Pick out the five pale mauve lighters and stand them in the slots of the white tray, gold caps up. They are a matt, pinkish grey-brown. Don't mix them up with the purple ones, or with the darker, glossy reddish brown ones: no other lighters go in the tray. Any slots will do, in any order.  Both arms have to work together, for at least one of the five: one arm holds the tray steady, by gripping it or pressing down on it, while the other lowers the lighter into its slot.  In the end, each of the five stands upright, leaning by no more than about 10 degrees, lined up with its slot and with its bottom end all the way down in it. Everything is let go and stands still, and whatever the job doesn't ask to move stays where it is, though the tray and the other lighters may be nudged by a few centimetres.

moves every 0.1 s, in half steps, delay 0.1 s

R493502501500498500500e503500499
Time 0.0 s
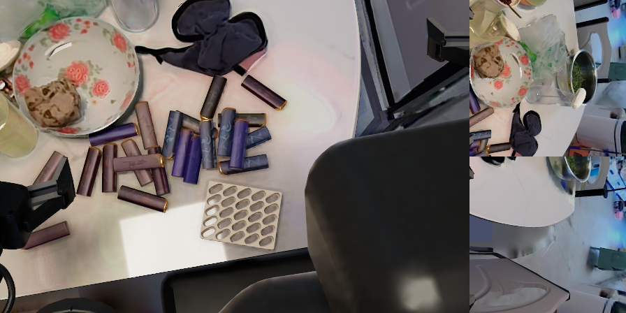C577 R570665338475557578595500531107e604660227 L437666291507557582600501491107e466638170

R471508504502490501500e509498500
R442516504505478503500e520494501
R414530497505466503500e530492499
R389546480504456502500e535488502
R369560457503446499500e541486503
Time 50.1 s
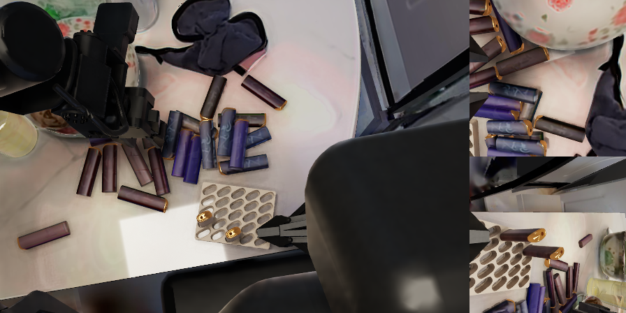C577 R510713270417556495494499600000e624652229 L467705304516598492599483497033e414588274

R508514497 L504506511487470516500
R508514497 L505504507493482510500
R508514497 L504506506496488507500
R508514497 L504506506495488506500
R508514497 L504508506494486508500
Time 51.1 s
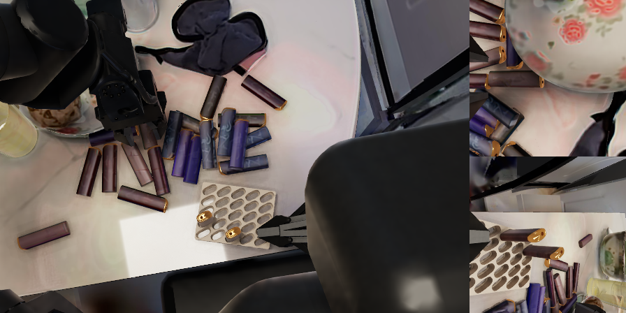C577 R510713270417556495494499600000e624652229 L466708306504598483597500525033e419591280

R508514497 L508498502
R508514497 L508498502
R508514497 L506498501
R508514497 L506498501
R508514497 L504500500
R508514497 L504500500
R508514497 L504500500
R508514497 L506498501
R508514497 L506498501
R508514497 L504498500
R508514497
R508514497
R508514497
R508514497
R508514497
R508514497 L501518498500500500494
R508514497 L501536498500500500494
R508514497 L499530497499500502495
R508514497 L498524499
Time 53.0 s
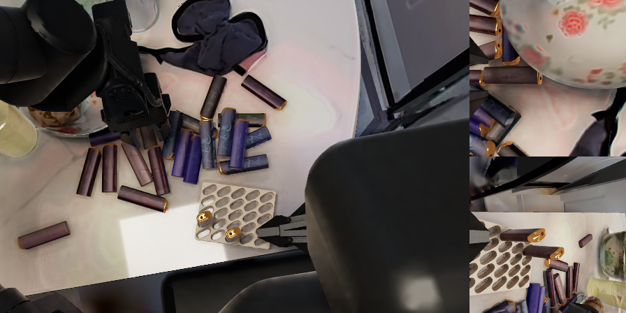C577 R510713270417556495494499600000e624652229 L467712306504598483597500525029e420593282

R508514497 L499526502
R508514497 L498522499e497524496
R508514497 L498516499e495522493
R508514497 L497514501
R508514497 L495512502
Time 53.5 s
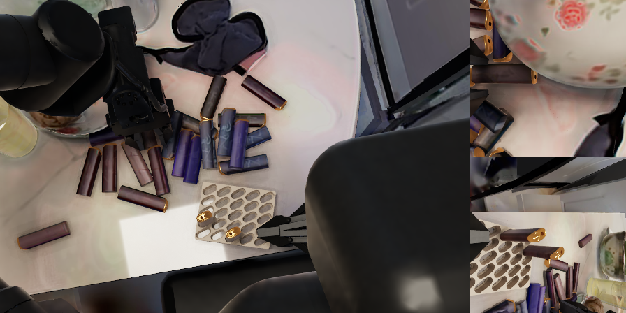C577 R510713270417556495494499600000e624652229 L467716306504598483597501525028e421597282

R508514497 L496508504
R508514497 L498504508
R508514497 L497502510503500499500
R508514497 L496502512
R508514497 L496502512504500500500
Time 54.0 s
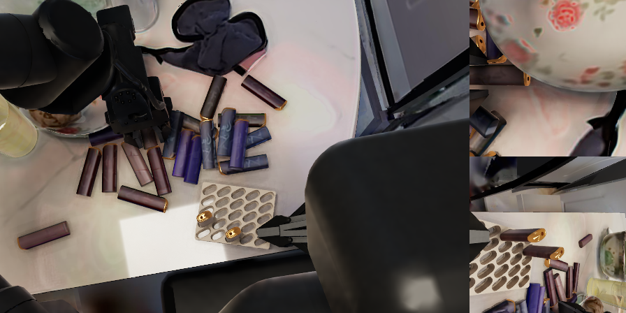C577 R510713270417556495494499600000e624652229 L467717308504599484597501525028e422598283

R508514497 L495502511506500501500e493508492
R508514497 L499502506e493508492
R508514497 L496502503
R508514497 L496502504
R508514497 L494502504
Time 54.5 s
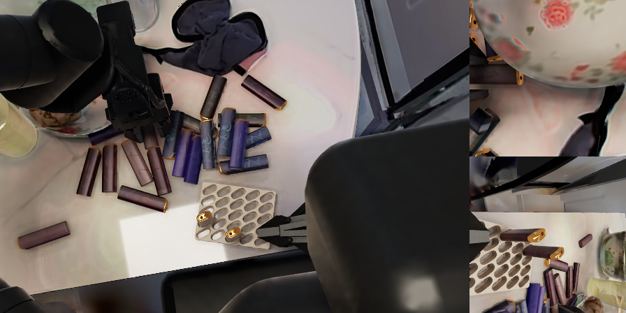C577 R510713270417556495494499600000e624652229 L466718310504599487597500525028e421599282

R508514497 L496502500
R508514497
R508514497
R508514497
R508514497
R508514497
R508514497
R508514497
R508514497
R508514497
R508514497
R508514497
R508514497 L500500500500500500494
R508514497 L500500500500500500494
R508514497 L500500500500500500487
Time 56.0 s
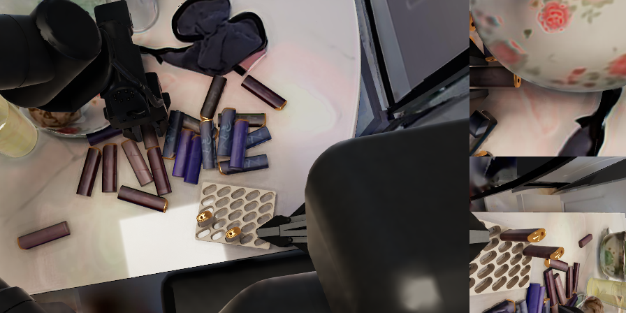C577 R510713270417556495494499600000e624652229 L466718310503599487597500525025e421599282

R508514497 L500500500500500500487
R508514497 L500500500500500500488
R508514497 L500500500500500500494
R508514497 L500500500500500500494
R508514497 L505498503500500500494
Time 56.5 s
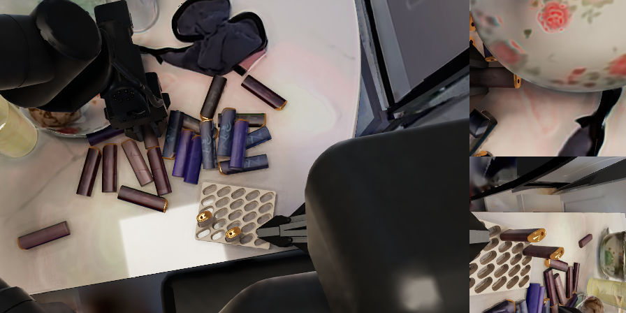C577 R510713270417556495494499600000e624652229 L466718310503599487597500525021e421599282

R508514497 L512494504500500500504
R508514497 L514470503504510496500
R508514497 L515448501512522490500
R508514497 L511448501516528486500
R508514497 L511462496516530486500
